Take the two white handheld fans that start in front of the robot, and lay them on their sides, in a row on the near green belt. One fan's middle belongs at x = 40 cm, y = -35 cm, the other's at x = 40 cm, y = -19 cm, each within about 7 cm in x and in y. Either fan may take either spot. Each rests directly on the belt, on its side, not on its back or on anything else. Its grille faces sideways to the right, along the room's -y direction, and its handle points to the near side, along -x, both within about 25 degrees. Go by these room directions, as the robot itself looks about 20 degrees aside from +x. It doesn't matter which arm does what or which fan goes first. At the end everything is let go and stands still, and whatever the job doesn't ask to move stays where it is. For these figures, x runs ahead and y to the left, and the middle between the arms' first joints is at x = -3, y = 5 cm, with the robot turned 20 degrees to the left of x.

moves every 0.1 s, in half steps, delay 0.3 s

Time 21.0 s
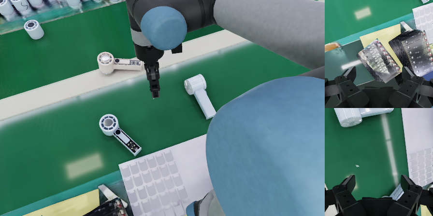C565 R491661340515595474508473404084 L423616244502600500600498501085

R354524420552490433500
R353532421549490438500
R367540430539490450500
R381544439531492460500
R408542454519494474500
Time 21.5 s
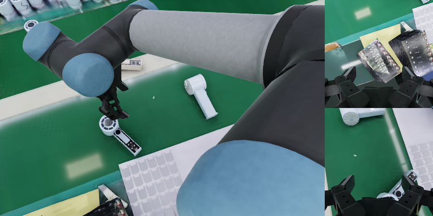C565 R471662328550586501507497400084 L423616244502600500600498501085

R433540466512496483500
R458530479506498492500
R475520488
R486512494
R492508497
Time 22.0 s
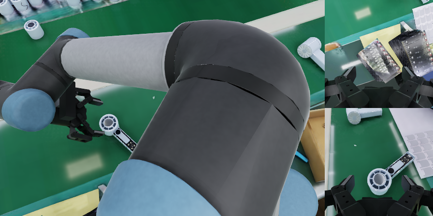C565 R456668321563576513511508401084 L423616244502600500600498501085

R496504498
R496504498
R497504500
hold
hold
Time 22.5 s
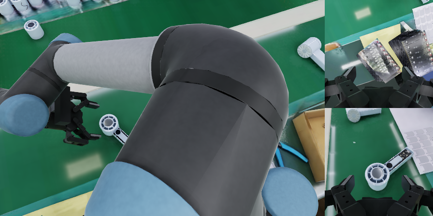C565 R455669320564576514511509401084 L423616244502600500600498501085

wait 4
R506512503
R511526506
R521544508
R529558511
R532554511
